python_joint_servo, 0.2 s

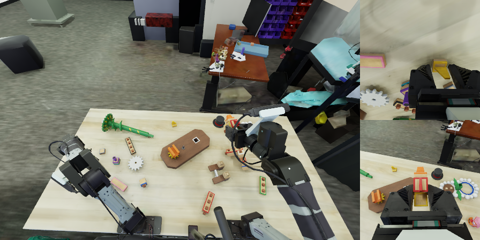R joints 16 61 75 -39 0 0, 347 -151 341, 87 24 -42, 27 -96 0, 31. L joints 50 119 92 -62 0 -104, 256 551 20, 0 1 -100, 43 90 1, 42. Camera -58 76 865, 63 1 -78, 4 -100 2
right.servo_j([0.279, 1.067, 1.315, -0.679, 0.006, -0.002])
right.gripper.move(0.031)
left.servo_j([0.867, 2.077, 1.602, -1.084, 0.000, -1.820])
left.gripper.move(0.042)

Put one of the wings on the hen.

right.gripper.move(0.000)
left.gripper.move(0.000)
